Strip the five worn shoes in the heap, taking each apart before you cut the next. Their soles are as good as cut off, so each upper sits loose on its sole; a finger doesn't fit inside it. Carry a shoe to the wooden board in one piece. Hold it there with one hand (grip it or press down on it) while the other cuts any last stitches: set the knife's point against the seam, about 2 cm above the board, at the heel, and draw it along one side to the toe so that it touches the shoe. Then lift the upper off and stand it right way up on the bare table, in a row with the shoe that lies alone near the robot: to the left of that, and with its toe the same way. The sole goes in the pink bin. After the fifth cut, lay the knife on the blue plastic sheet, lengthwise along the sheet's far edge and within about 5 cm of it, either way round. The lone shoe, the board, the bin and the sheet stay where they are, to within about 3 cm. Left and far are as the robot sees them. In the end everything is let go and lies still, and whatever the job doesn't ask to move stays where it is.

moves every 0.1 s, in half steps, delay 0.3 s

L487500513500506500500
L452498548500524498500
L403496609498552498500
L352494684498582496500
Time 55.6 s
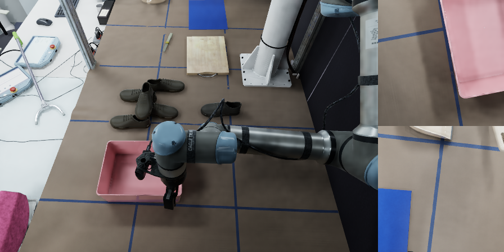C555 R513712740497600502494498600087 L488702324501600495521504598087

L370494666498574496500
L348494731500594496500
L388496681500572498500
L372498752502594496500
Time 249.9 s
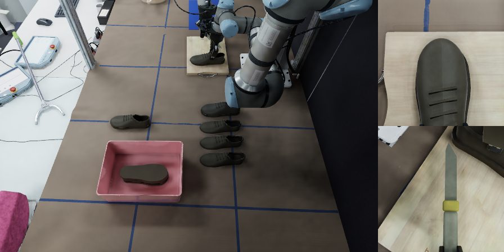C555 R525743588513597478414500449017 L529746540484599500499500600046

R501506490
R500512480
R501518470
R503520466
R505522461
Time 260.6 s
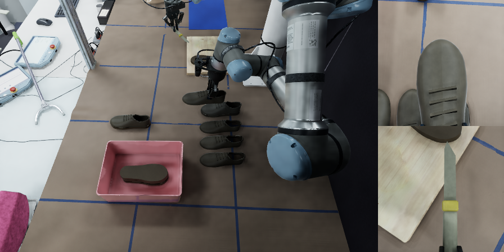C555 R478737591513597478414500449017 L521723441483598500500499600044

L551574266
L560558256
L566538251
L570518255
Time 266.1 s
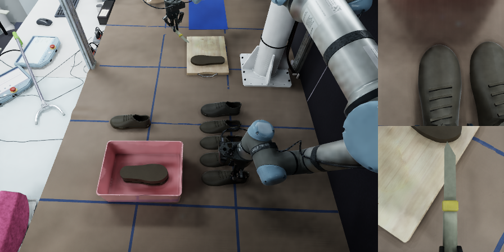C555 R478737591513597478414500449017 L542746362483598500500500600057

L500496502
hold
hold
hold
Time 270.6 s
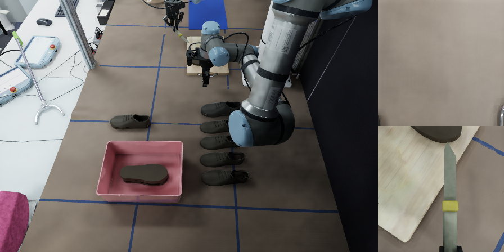C555 R478737591513597478414500449017 L519744494496600501500499600082

L562508719497500494500
L560500699
L550496654
L535498603
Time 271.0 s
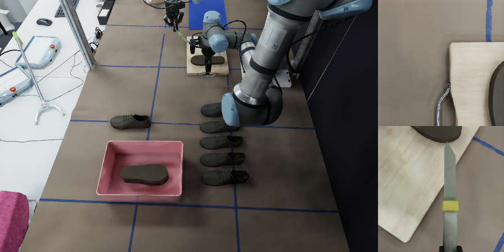C555 R478737591513597478414500449017 L524748521498600501500499600082

L523500558
L513502529
L507504513
L505504506
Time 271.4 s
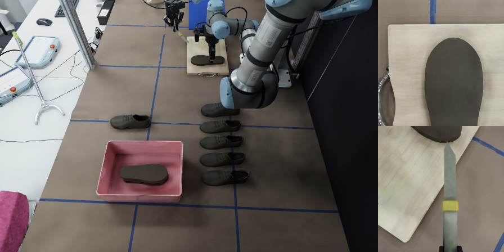C555 R478737591513597478414500449017 L530747539499600500500500600082

L504506502
L504506500
L502504498
hold
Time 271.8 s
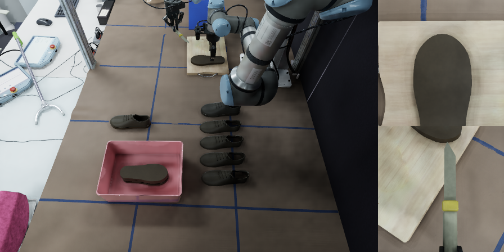C555 R478737591513597478414500449017 L530747541499600500500500600082

hold
hold
hold
L502512498
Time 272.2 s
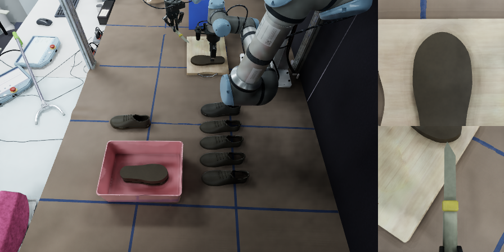C555 R478737591513597478414500449017 L531747541499600500500500600082

L504524500
L506534499
L506540499
L506538499
L504534498
L502526498
L502520498
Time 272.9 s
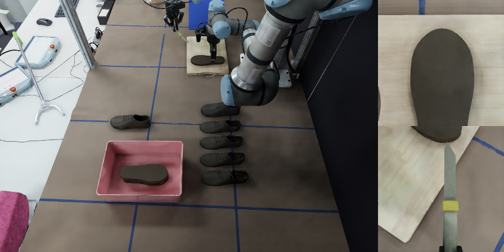C555 R478737591513597478414500449017 L531751541499600500500500600082

L500514498
L500510500
L500506500500500498460
L500502500500500498460
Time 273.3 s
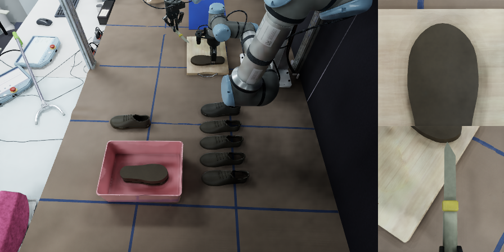C555 R478737591513597478414500449017 L531754541499600500500500600082

L500500500500500498460
hold
L498498500500500500460
L498498500500500500460
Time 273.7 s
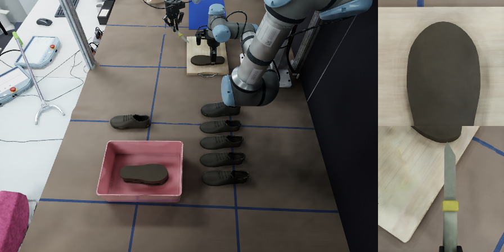C555 R478737591513597478414500449017 L532755541500600500500500600071

L498488500500500500460
L498476500500500500460
L498464500
L500454502
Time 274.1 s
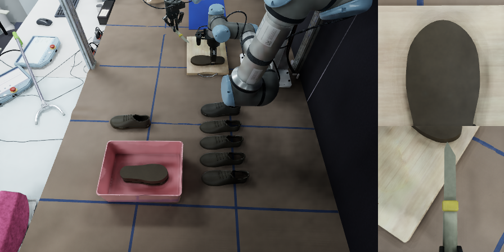C555 R478737591513597478414500449017 L532755540500600500500500600063

L500450504
L502448504
L502458504
L502470502
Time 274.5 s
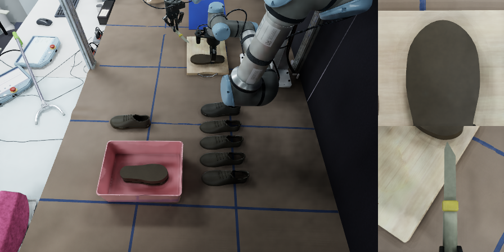C555 R478737591513597478414500449017 L531751540500600499500501600063

L500482502
L500490502
L500494502
L502494504
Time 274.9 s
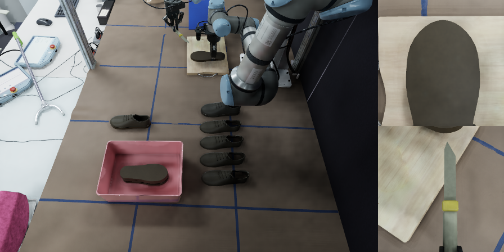C555 R478737591513597478414500449017 L531747540500600499500501600063

L502496504
L502496502
hold
hold
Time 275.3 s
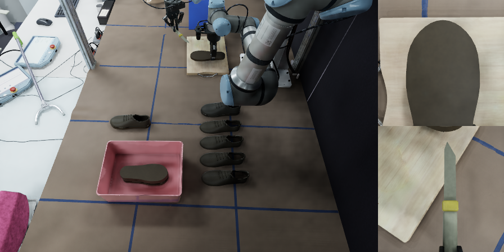C555 R478737591513597478414500449017 L531746540500600500500500600063

hold
hold
hold
L487504485
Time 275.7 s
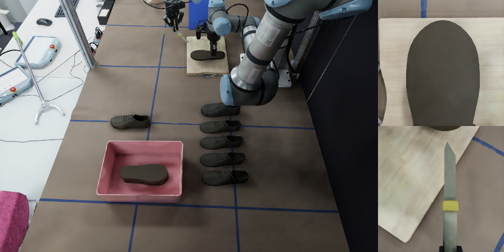C555 R478737591513597478414500449017 L532745541500600500500500600063

L447504445496502500490
L389502381494502501490
L324492303490504501490
L346492325492504501490
L310476264490504501490
L357478316494502501490
L327456249492502501490
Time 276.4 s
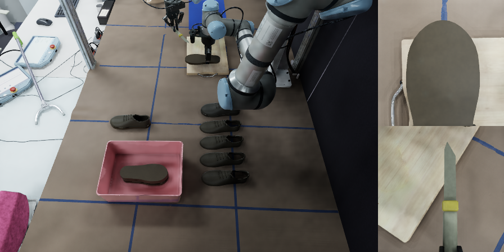C555 R478737591513597478414500449017 L518746526500600497501503600063

L368462301
L343436229494502499490
L382448288
L368420217
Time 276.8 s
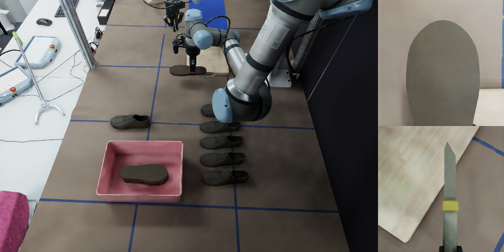C555 R478737591513597478414500449017 L498742500500600494502506600063

L404434280
L400406220502500498490
L428424284
L434398235506498497490
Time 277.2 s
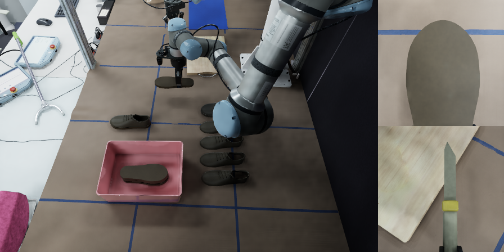C555 R478737591513597478414500449017 L483735471500600492503508600063

L456420297
L464398260508498499490
L481386247510498501490
L490406296508498501490
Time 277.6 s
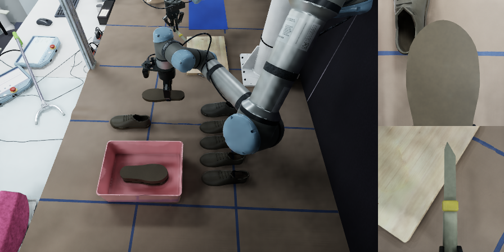C555 R478737591513597478414500449017 L474725442501600493502507600063

L502402299510498501490
L512412326510498501490
L514428360508498501490
L513450402506498501490
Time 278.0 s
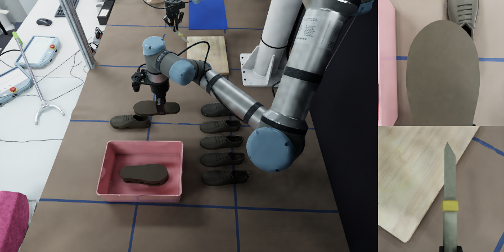C555 R478737591513597478414500449017 L471713415501600496502504600063

L509468441
L505484467
L503492484
L501496492
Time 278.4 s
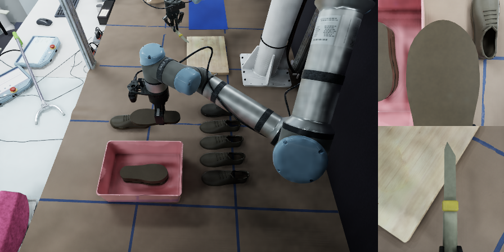C555 R478737591513597478414500449017 L472705400500600499501501600063

L499496494
L500498496
hold
hold
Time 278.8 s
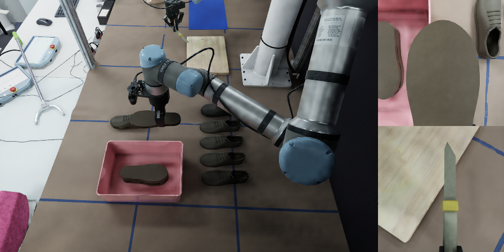C555 R478737591513597478414500449017 L473704398500600500501500600063

hold
L493512495
L473540472
L450582438
L429628398
L419662363
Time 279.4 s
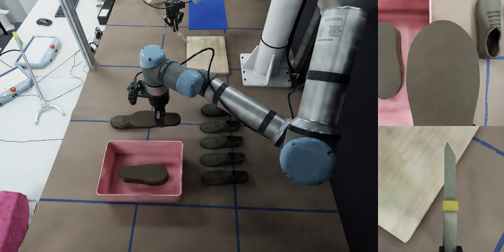C555 R478737591513597478414500449017 L472704397500600500501500600063

L423684334
L444646365
L457642361
L472624372
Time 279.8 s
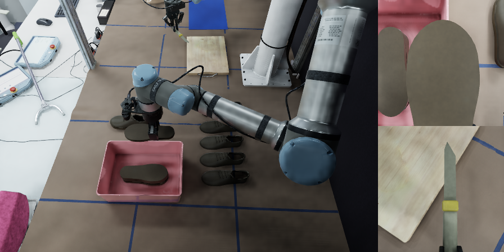C555 R478737591513597478414500449017 L464720385500600500501500600063

L482602391
L489572423
L494544452
L496524476
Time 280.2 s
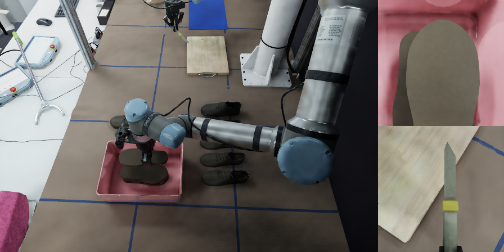C555 R478737591513597478414500449017 L459737368500600500501500600063

L497512488
L498504496
hold
L500496504
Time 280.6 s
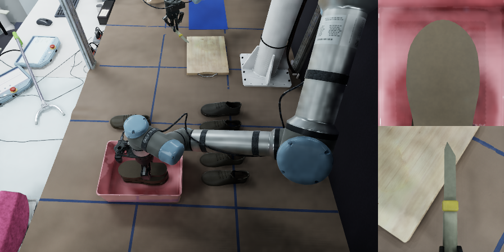C555 R478737591513597478414500449017 L458742362500600500501500600063

L501496506
L501496506
L501496506
L500498504
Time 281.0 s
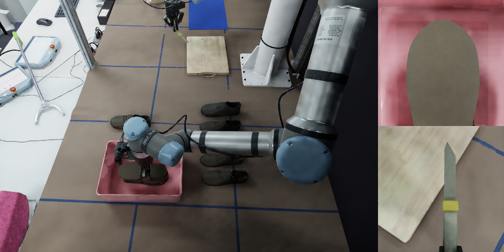C555 R478737591513597478414500449017 L458743361500600500501500600063

hold
hold
hold
hold
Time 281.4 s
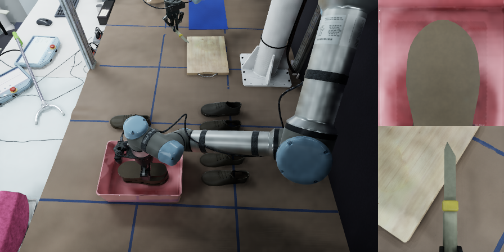C555 R478737591513597478414500449017 L458742362500600500501500600063

L502510498
L502516498
L502518498
L502518498
L500512498
L498508500
L498504500500502500515
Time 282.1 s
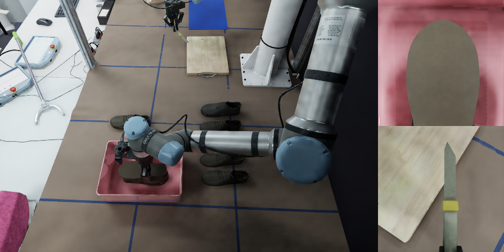C555 R478737591513597478414500449017 L458744362500600500501500600063

L498502500500502500515
L498498500500502500515
L498494500500502500515
L498482500500500500525
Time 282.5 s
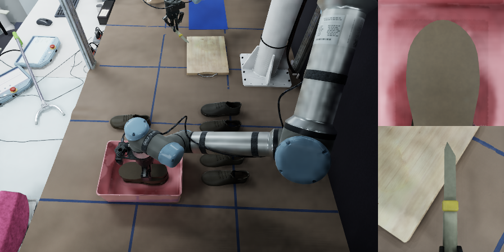C555 R478737591513597478414500449017 L458744362500600500501500600063

L500470500500500500510
L500458500500500500510
L500452498500500500510
L502450496
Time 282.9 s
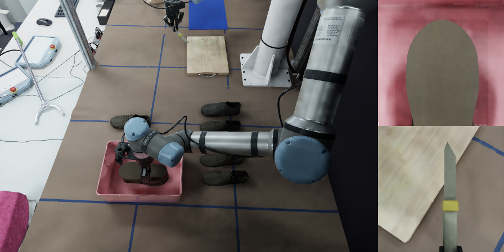C555 R478737591513597478414500449017 L458744362500600500501500600077

L502456498
L502468498
L502478498
L502488498
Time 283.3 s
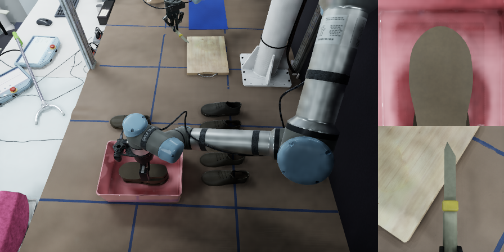C555 R478737591513597478414500449017 L458738362500600500502500600087

L500492498
L500496498
L500496498
hold
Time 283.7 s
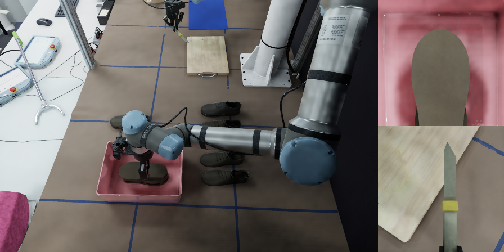C555 R478737591513597478414500449017 L458736363500600500502500600087

hold
hold
hold
hold
hold
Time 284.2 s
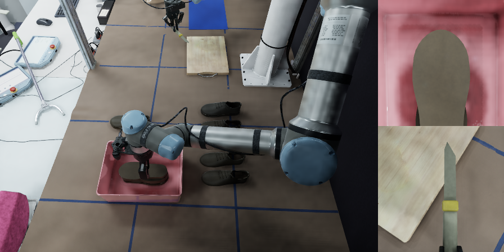C555 R478737591513597478414500449017 L458735362500600500501500600087

L480488542
L442458640
L413424737500502500500
L421430720
L431428717
L457450648
L475468597
L487482555
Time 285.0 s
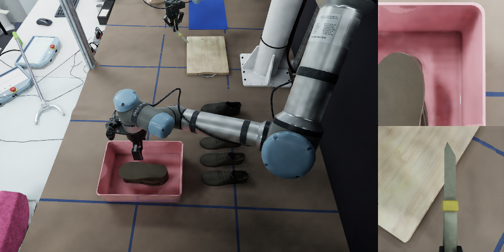C555 R478737591513597478414500449017 L449728385500600500502500600087

L495492531
L497498514
hold
L502504496
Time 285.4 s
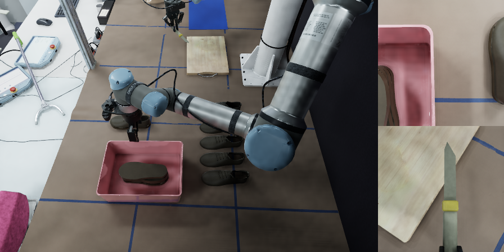C555 R478737591513597478414500449017 L446724397501600500502500600087

L501504492
L501504490
L503504490
L503504490
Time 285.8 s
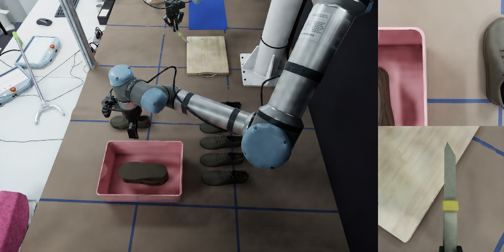C555 R478737591513597478414500449017 L445723399500600500502500600087

L501502492
L499500494
hold
hold
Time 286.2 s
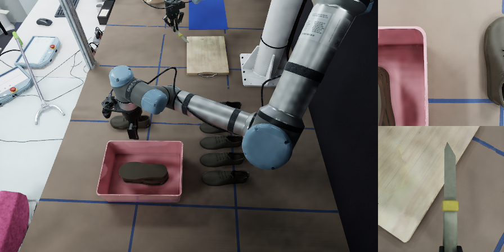C555 R478737591513597478414500449017 L446724398500600500502500600087

hold
hold
hold
hold
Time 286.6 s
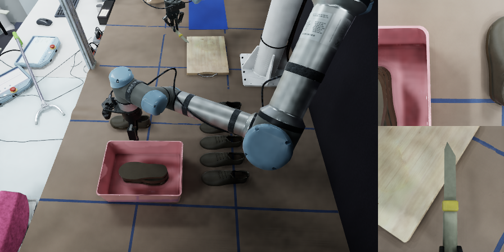C555 R478737591513597478414500449017 L446724397500600500502500600087

L500500504
L500500504
hold
L490512521
L466540569500502500500
L440578634
L423610694500504500500
L437594668
L444596684
L462580656
L474558615
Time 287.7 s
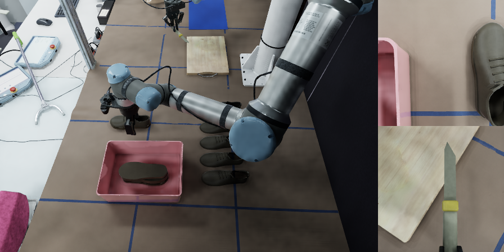C555 R478737591513597478414500449017 L438733414500600500503500600087

L485538576
L494522541
L498512518
L501506506
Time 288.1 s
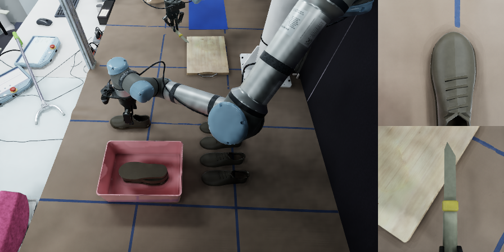C555 R478737591513597478414500449017 L434741431500600500504500600087

hold
L501500494
L501498492
L501498492
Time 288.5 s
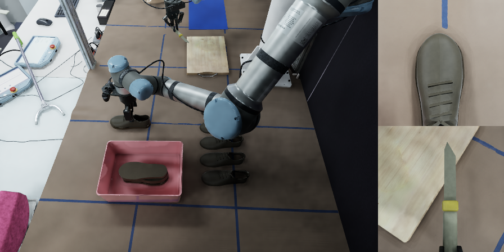C555 R478737591513597478414500449017 L433743434500600500504500600087

L501496492
L501496494
L500496496
L498496498
hold
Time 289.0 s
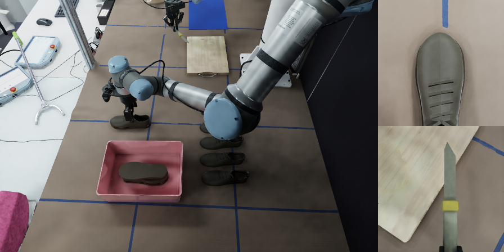C555 R478737591513597478414500449017 L434743433500600500504500600087

hold
hold
hold
L500514502
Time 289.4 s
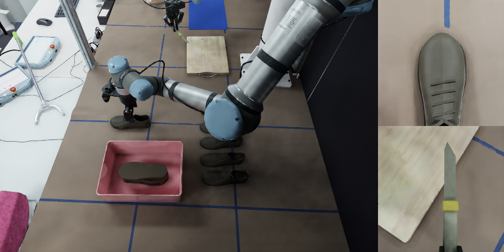C555 R478737591513597478414500449017 L433743433500600500504500600087

L500526502
L502536500
L504542502
L504548502
L504550502
L502552502
L502552502
